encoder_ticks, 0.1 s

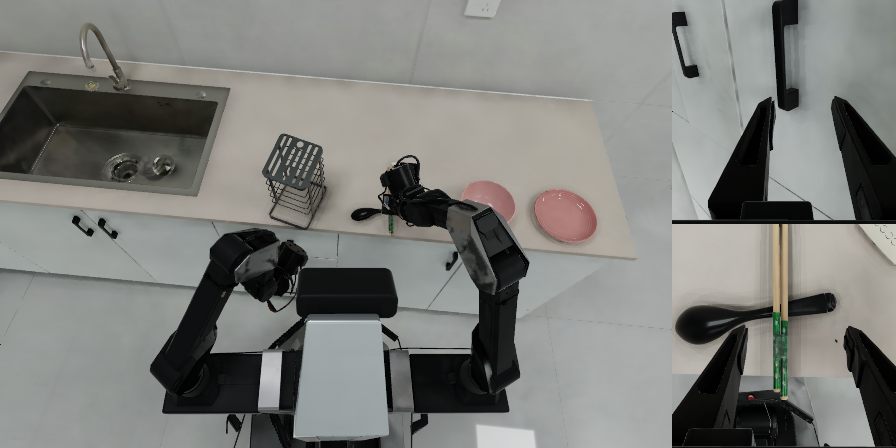R joints 31 119 -76 16 -18 28, 414 -166 95, 58 -3 -81, -8 -100 -2, 57. L joints -43 138 -31 -53 39 -115, 343 174 -62, 74 17 -65, 67 -11 74, 34. Camera -134 22 988, 48 -2 -88, -1 -100 2
2400,3404,1189,2227,1844,2367,57,1559,3614,1690,1444,2493,739,34

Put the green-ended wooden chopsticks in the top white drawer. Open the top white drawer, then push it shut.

2401,3432,1167,2229,1844,2367,56,1555,3649,1673,1435,2498,725,34
